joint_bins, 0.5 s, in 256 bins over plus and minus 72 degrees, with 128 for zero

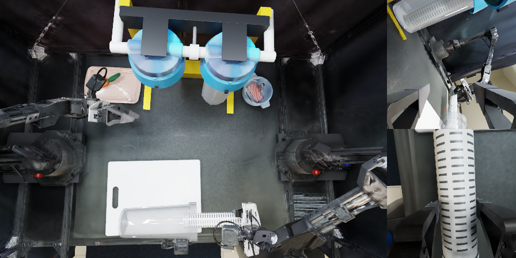R joints 45 1 33 -17 46 55, -220 -187 83, 1 28 -96, 100 2 1, 48. L joints 59 -1 65 -111 79 87, 125 156 190, -14 -99 -1, -35 4 93, 60. Camera -7 0 856, 14 -5 -99, -1 -100 5

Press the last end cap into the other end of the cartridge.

116 145 111 128 124 117 123 128 128 128 128 128 128 255
